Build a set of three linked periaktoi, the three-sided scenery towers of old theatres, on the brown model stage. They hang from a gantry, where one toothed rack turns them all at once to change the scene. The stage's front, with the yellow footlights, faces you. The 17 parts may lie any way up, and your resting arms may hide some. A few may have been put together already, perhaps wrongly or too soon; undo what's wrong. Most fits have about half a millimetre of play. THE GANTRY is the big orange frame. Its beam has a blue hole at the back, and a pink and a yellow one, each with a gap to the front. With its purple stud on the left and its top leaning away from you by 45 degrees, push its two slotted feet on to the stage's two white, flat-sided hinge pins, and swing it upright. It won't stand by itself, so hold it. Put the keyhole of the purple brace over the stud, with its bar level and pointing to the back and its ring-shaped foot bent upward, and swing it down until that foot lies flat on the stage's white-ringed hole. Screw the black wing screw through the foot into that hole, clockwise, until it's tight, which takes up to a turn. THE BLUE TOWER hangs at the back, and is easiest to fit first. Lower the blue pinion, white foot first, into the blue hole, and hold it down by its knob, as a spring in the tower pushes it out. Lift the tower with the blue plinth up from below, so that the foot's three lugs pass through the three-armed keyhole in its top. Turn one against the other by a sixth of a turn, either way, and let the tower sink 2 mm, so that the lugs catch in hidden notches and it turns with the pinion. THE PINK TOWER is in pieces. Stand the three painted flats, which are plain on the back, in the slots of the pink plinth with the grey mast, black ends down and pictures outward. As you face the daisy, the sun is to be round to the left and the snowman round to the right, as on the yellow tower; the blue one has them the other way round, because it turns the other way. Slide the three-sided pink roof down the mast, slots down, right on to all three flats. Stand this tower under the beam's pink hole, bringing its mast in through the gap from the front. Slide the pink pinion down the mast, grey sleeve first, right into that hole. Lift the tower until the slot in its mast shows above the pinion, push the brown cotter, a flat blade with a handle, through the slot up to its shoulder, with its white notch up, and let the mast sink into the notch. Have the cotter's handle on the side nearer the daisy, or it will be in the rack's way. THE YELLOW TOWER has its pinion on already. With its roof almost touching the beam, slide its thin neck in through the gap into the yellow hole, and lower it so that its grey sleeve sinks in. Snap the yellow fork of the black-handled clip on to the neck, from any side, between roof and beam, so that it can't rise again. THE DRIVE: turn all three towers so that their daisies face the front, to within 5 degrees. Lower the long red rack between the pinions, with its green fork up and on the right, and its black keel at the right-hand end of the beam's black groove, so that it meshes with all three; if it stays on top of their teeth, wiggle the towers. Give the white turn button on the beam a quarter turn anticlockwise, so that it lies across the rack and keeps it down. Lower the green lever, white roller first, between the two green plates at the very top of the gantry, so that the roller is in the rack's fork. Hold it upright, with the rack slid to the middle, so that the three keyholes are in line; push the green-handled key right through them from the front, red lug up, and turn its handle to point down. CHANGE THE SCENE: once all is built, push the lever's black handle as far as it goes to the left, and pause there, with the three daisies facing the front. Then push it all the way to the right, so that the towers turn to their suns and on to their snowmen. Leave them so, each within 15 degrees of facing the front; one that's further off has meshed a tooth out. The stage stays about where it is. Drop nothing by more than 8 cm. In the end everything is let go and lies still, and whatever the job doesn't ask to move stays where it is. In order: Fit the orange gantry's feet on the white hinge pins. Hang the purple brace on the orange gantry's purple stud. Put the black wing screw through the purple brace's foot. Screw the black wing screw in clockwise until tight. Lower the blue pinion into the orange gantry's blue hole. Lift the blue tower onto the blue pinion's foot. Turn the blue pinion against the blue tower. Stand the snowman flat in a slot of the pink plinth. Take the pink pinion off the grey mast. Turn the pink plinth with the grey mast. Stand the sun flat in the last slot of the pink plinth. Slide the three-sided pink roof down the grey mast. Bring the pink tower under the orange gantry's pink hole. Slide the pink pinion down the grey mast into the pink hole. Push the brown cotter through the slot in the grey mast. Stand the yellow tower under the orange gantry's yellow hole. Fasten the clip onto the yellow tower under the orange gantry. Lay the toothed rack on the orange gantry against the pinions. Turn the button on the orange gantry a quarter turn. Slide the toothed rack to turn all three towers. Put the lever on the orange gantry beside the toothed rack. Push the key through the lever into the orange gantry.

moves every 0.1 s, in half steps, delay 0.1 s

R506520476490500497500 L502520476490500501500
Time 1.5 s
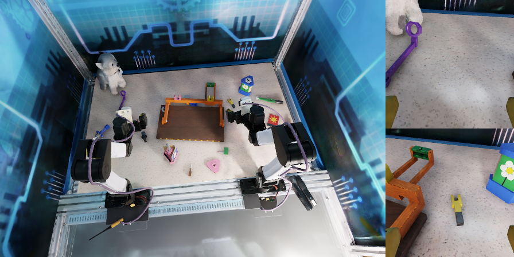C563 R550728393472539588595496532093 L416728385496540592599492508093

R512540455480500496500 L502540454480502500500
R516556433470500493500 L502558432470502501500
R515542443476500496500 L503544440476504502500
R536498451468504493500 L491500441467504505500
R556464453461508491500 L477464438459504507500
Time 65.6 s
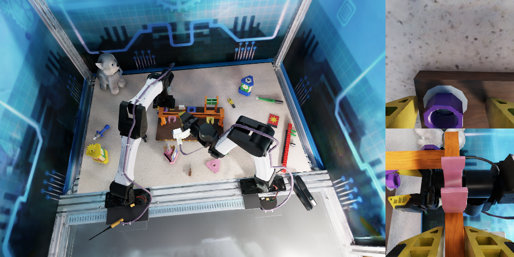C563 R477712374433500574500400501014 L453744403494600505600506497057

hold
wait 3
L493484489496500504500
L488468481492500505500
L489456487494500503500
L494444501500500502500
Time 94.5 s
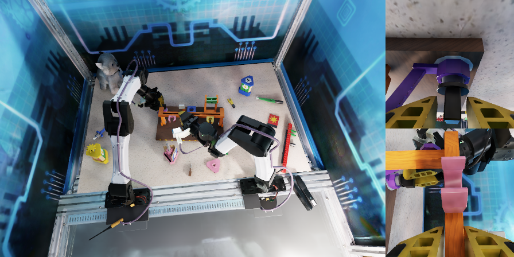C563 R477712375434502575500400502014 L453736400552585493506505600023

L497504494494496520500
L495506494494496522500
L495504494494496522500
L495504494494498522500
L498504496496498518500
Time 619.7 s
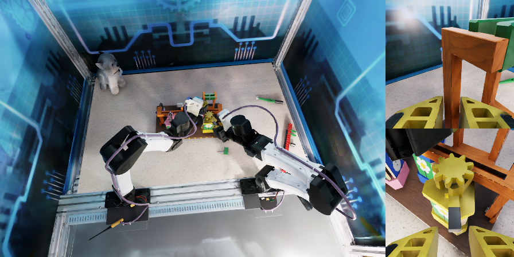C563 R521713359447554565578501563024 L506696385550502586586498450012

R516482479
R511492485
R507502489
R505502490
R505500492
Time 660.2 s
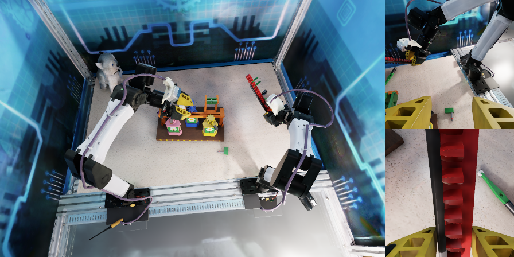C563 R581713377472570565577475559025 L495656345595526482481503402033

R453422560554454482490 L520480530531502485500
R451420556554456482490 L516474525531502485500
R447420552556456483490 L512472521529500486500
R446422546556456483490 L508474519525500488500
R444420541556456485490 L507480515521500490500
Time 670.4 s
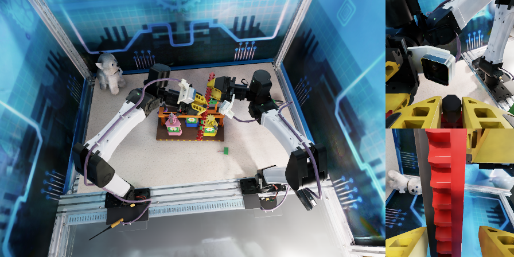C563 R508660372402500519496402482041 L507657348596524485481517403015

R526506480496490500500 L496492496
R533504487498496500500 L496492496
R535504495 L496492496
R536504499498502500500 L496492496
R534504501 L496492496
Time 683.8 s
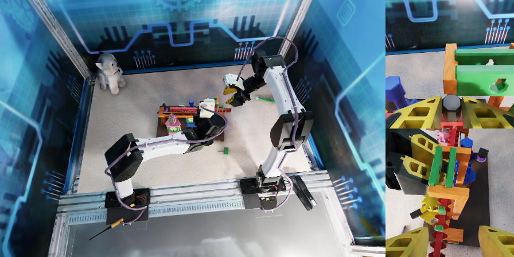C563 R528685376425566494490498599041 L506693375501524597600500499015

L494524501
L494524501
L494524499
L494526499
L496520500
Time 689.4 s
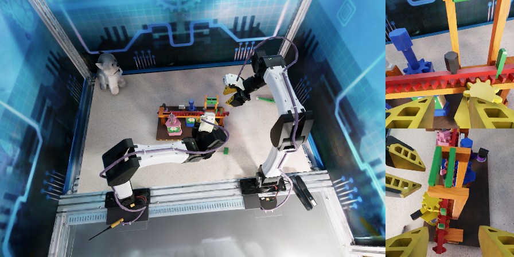C563 R528685376426566494490498599041 L504700362501534594599514495027

L459458460462532527500
L453478466459536533500
L448494470457538536500
L448504477459538537500
L454506478459540537500
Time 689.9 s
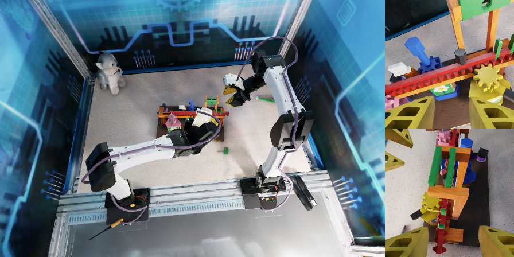C563 R528685376426566494490498599041 L499693358510552585594523475027

L460504479459542533500
L464502477459544531500
L466502477459546529500
L468500475460548525500
L470500475460550523500
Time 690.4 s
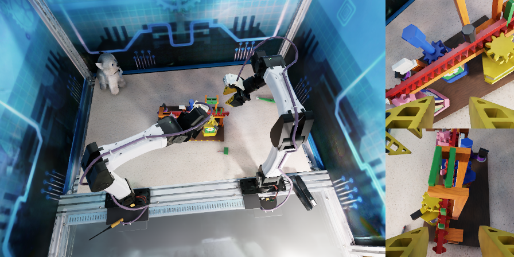C563 R528685376426566494490498599041 L492695359513571569582531452027

L472504476460552521500
L476508476460554517500
L480514476459558515500
L482518478459560511500
L486518479459562509500
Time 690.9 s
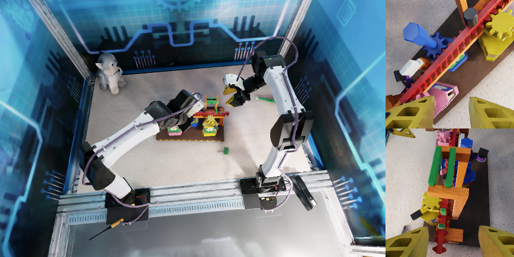C563 R528685376426566494490498599041 L487693361520583551566527430027

L488512479462564501500
L490504479464564495500
L489498483467564487500
L491494485470564479500
L493488487474564472500
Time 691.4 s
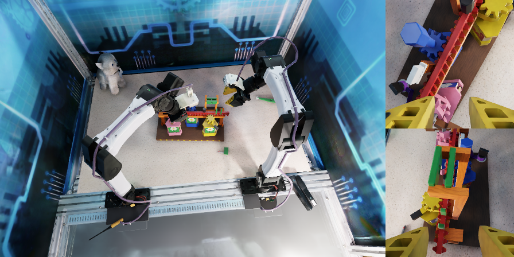C563 R528685376426566494490498599041 L482693366532590530543515411027

L495484490477562468500
L497476494483560460500
L498472500490556457500
L497474512496548453500
L498474520502540452500
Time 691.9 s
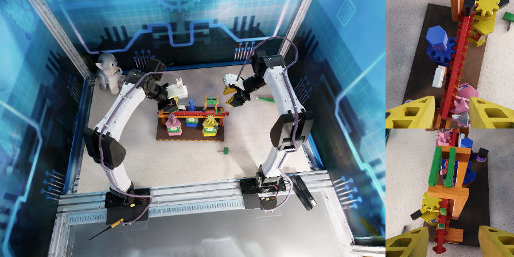C563 R528685376426566494490498599041 L477690374552584515519506402027

L505480508501532462500
L508496503497524468500
L512504501496518474500
L506512504494512477500
L504512502494508481500
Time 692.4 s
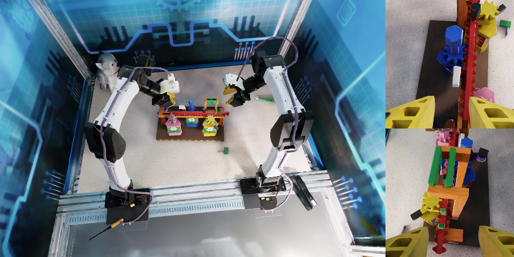C563 R528685376426566494490498599041 L474690380564576511510506401027

L513516491491508483500
L520520480489510485500
L522524474487510485500
L524520472487510487500
L526518472489510487500
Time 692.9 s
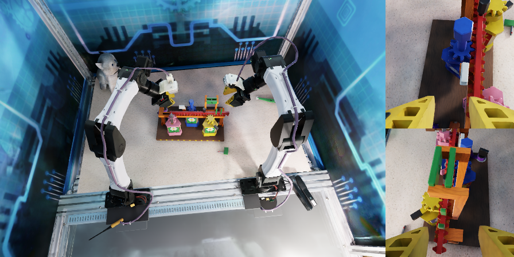C563 R528685376426566494490498599041 L473693382565575511510506401027

L527514470489510487500
L525514470487510487500
L525508470489510487500
L525502470489510487500
L525502470489510487500
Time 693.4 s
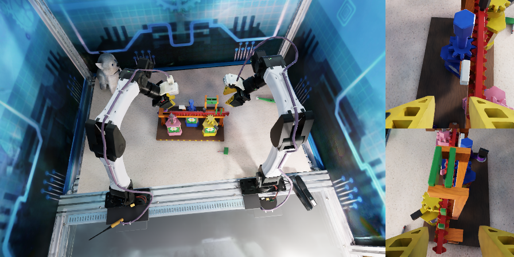C563 R528685376426566494490498599041 L474696382565575511510506401027

L523502470489510487500
L523502470489510487500
L523502470489510487500
L520498474491508487500
L514496481493506489500
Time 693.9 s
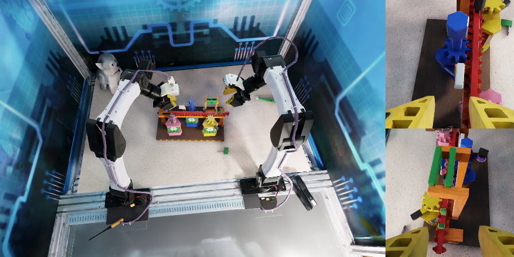C563 R528685376426566494490498599041 L475697380567574508508503400027

L507494487497504494500
L503494492
L501496494
L498498496
L498498496
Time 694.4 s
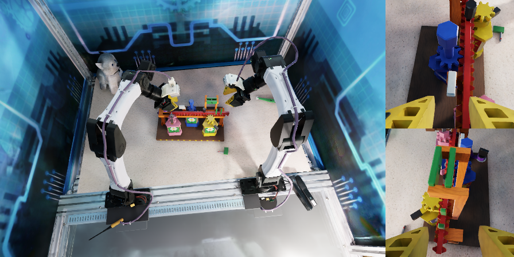C563 R528685376426566494490498599041 L477696378570571505506501400027

L498498496
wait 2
L498496500
L498496500
L498496500
L498496500
hold
L504498498500506500500
L510500495502514498500
L518506504502514498500
L523512516502512496500
L520516520498508496500
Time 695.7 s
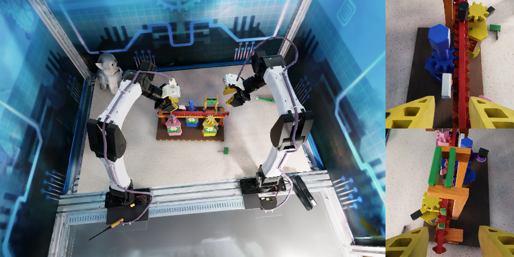C563 R528685376426566494490498599041 L478696377570571503501503400027

L519530516494506497500
L519532512492506499500
L521530510494506497500
L521530510494504497500
L515524513494502497500
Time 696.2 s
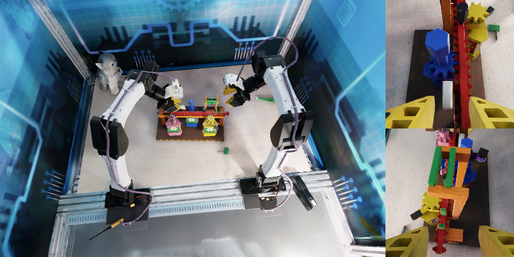C563 R528685376426566494490498599041 L480698377570571500498502400027

L515528511494502497500
L515532509492502499500
L517532508492502499500
L515532509492502499500
L511530513494500499500
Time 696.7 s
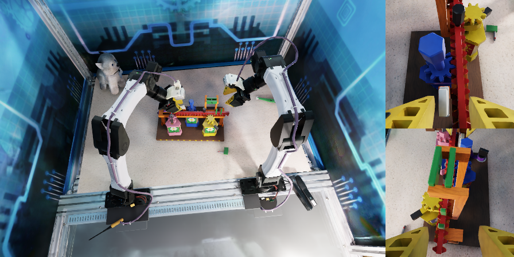C563 R528685376426566494490498599041 L482699376570572498496501400027

L507528515494500497500
L507528515494500497500
L507528515494500497500
L507528515494500497500
L507524513
L503512508
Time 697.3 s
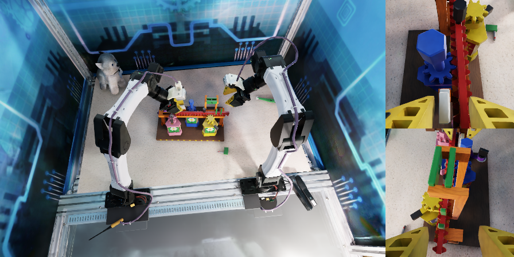C563 R528685376426566494490498599041 L483702377570571496496499400027

L502500504
hold
hold
hold
hold
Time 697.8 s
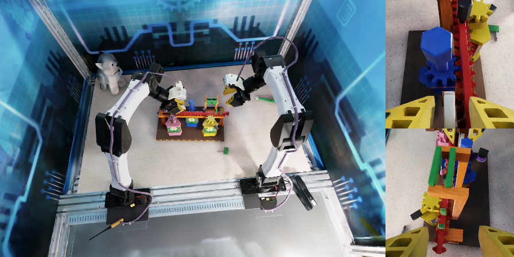C563 R528685376426566494490498599041 L483703378571571496495499400028

L498500500500498502472
L500500500500498502472
L498500498498498502490
L498500498498500502491
L498500496498500502491
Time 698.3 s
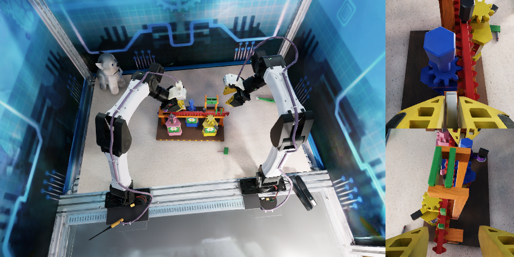C563 R528685376426566494490498599041 L484703379571571497496499400009

L498498498498500502491
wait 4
L502494522502482500491
L504490545504466498491
L500490544504450498491
L497490538508440499491
L495492536510434501492
L491492535510430501492
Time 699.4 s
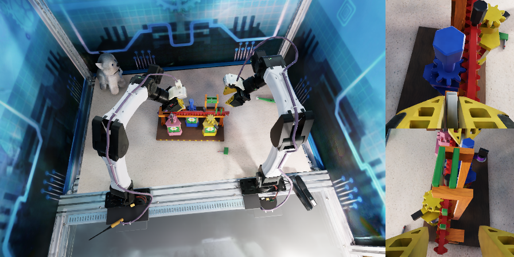C563 R528685376426566494490498599041 L483702379571571507513496401009

L489492533508428503492
L485494531506426503492
L484494529506426503492
L480496526504424500492
L478496524504424498492
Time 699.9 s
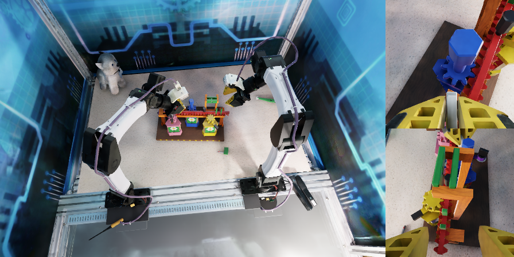C563 R528685376426566494490498599041 L483702379563572530545498411008

L476498522504424498493
L474498520502424498493
L471500516502424498493
L473500512502428498493
L475500506504432498493
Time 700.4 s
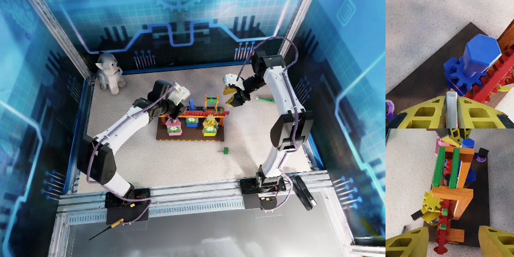C563 R528685376426566494490498599041 L483702379548573549573499431008

L478500504504438498493
L478500502504444498493
L478498502504448498493
L476498500504452498493
L476498500504454498493
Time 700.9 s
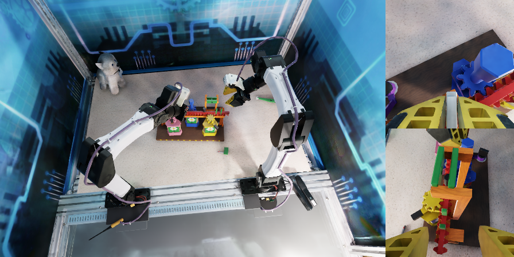C563 R528685376426566494490498599041 L483702379532573561589500454008

L478498498502454498493
L478498498502454496493
L478496498502452496493
L478494498500452496493
L478494498500452496493
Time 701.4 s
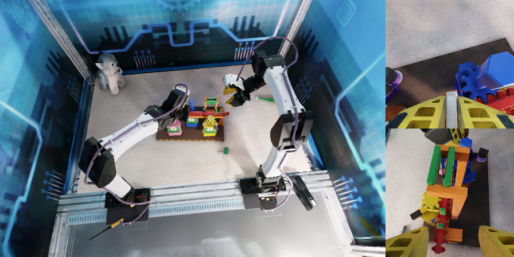C563 R528685376426566494490498599041 L482702379520572567596500472008

L478494496500452498493
L478494494500452498493
L482494494502460498493
L488496495502468498493
L494496496502474498493
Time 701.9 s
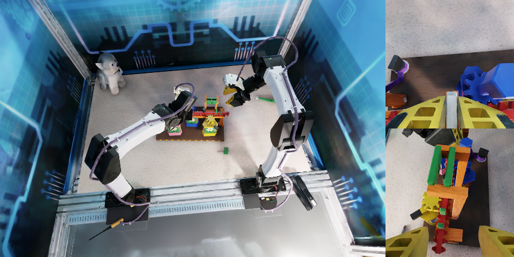C563 R528685376426566494490498599041 L482702378506572569600500491008

L498498498500476498493
L502498498502478498493
L500498498502484498493
L500498496502488498493
L500498496502490498493
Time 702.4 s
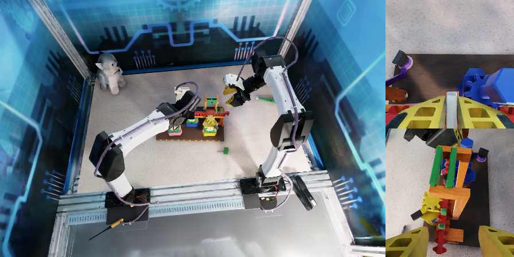C563 R528685376426566494490498599041 L482702379500572569600500500008

L500498496502490496493
L500498496502490496493
L500498496504490496493
L500498496502490496493
L500498498502492496493
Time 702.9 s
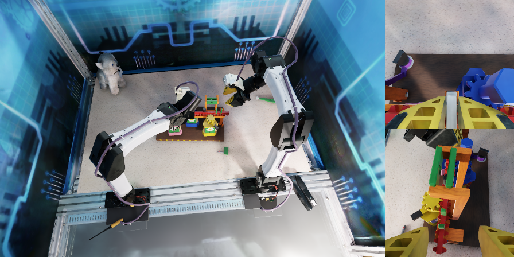C563 R528685376426566494490498599041 L482702378499572569600501501008

L500498498502492496493
L500498500502494496493
L500498502502494496493
L500498502502496496514
L500498502500496496513
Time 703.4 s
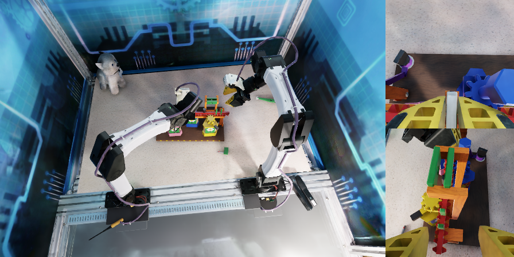C563 R528685376426566494490498599041 L482702378497572569600500504009

L500500502500500500510
L497496510501508506500
L497494512503510508500
L499494510503510508500
L499484494501510510500
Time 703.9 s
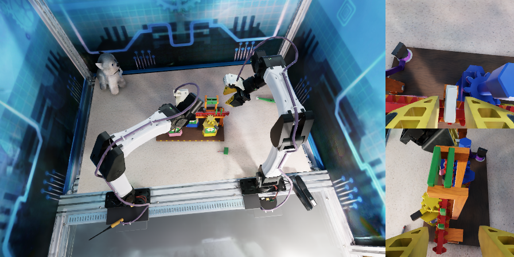C563 R528685376426566494490498599041 L482703376497573568600496509020

L494472477501508510500
L497460470501506506500
L499446466504506504500
L498446474506506501500
L491450483508502499500
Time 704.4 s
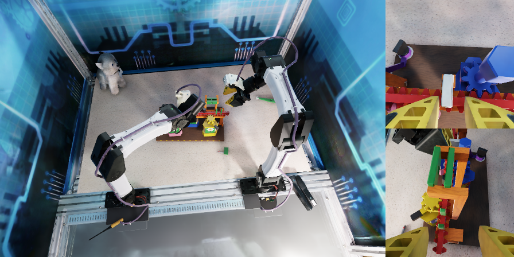C563 R528685376426566494490498599041 L483702373496574567600500505020

L489456491508500499500
L491460493508500499500
L491462493508500499500
L491462493508500499500
L492466495508500499500
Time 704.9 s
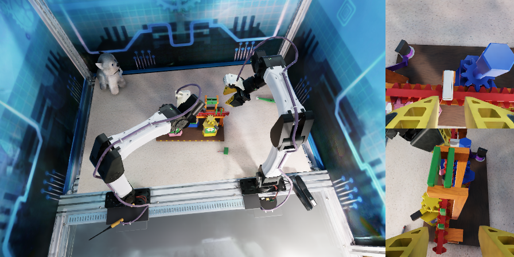C563 R528685376426566494490498599041 L483700372497574567600500505020

L494476497
L498490500
hold
L500504500
L502504500
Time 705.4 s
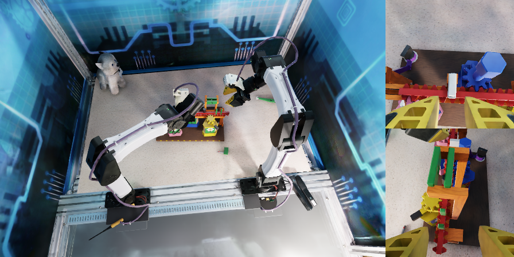C563 R528685376426566494490498599041 L482696372497571570600499505020

L502504500
L502504500
L502504500
L502504500
L502504500
L500504502
L500504502
L510474503514494501500
L518446504530486501500
L545440496537488495500
L561454491537492491500
L573470492535496489500
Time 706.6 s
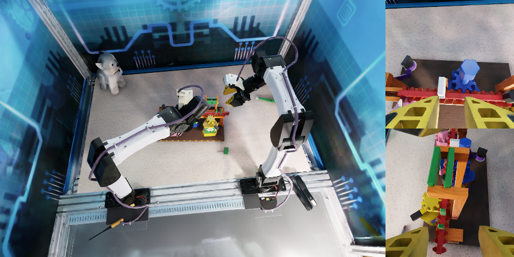C563 R528685376426566494490498599041 L487688369497563578600499505020

L562480501529496488500
L564506503521498492506
L560524503512500495506
L562536499508502497500
L556536499506502499500
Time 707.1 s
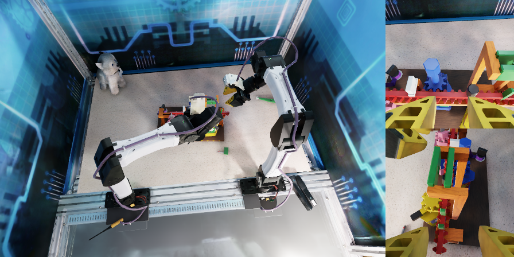C563 R528685376426566494490498599041 L499687366500552585600499501025

L548528500506502497500
L534516505506500495500
L519516512504498494500
L511520517504496494500
L506526521502494498500
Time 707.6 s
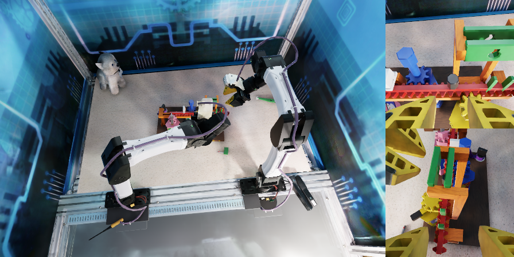C563 R528685376426566494490498599041 L505691365502551586600499498025

L504534520
L502540520
L500538520
L498538522
L494540520
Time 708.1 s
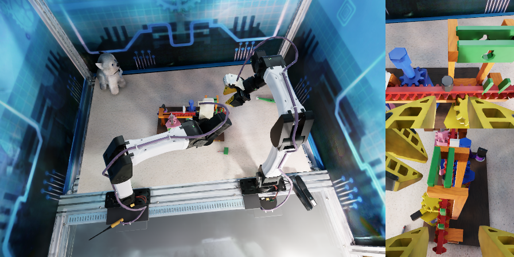C563 R528685376426566494490498599041 L506692366503550586600498498025

L492540517497496506500
L493538515497496506500
L493538515497496506500
L493536515498496504500
L493534515498496504500
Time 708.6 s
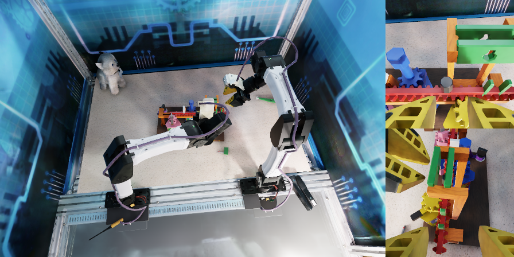C563 R528685376426566494490498599041 L506693366502550587600498498025

L493532511
L497522506
L500508502
hold
hold
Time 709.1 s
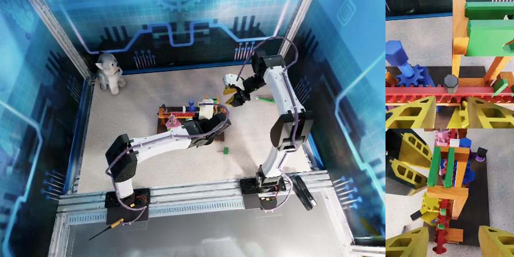C563 R528685376426566494490498599041 L506697368500551586600500500025

hold
hold
L503500510502502498500
L508500521502502496500
L508506529
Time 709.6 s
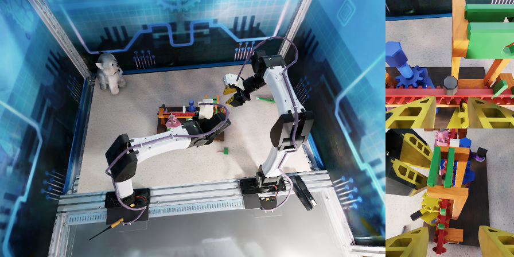C563 R528685376426566494490498599041 L505697369500550586600499500025

L507514531
L508522527498504500500
L506526523
L499520512
L494512503
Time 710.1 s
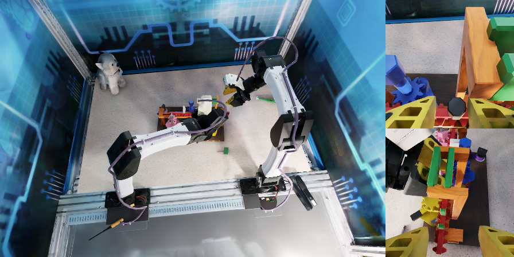C563 R528685376426566494490498599041 L504699375499549587600500502025

L488506499
L482496498
L476486498
L472480498
L468480497498500498500
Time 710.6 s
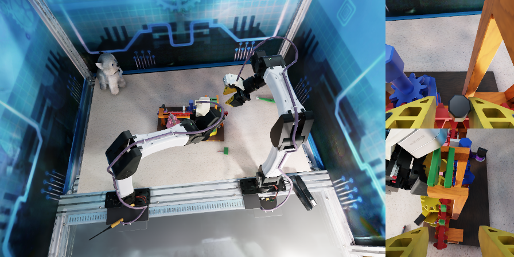C563 R528685376426566494490498599041 L502703376500550587600500500025

L470482495
L472482494
L472482494
L472482494
L474482494
